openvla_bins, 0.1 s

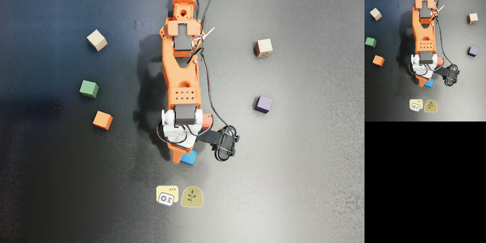R 2 45 647, 0 30 95, 36 -89 28, 47. Camera 705, 0 -22 -98

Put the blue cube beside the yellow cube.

131 132 133 126 127 125 106
